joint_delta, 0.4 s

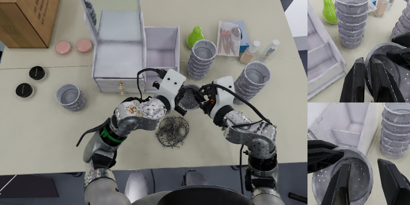R joints -31 -22 -1 -31 77 71 -37, 333 -59 142, 79 44 -43, 40 -90 -18, 29. L joints -49 30 -21 -21 -81 65 38, 338 -11 140, 68 -56 -47, -59 -80 9, 7. Camera 70 62 694, 37 2 -93, 5 -100 0

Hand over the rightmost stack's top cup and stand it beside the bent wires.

R485493464492595535425501 L500501500501502500498493
